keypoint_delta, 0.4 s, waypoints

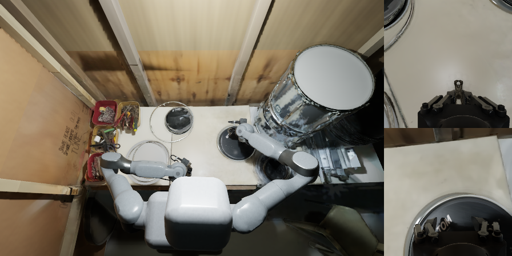R 293 1316 468, -1 94 35, 100 2 -4, 70. L -34 1343 224, 18 94 29, 86 -1 -52, 17. Camera 1381, -1 94 35, 100 1 0

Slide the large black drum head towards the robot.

R538509537517503511522498480 L499524502484501509512500492
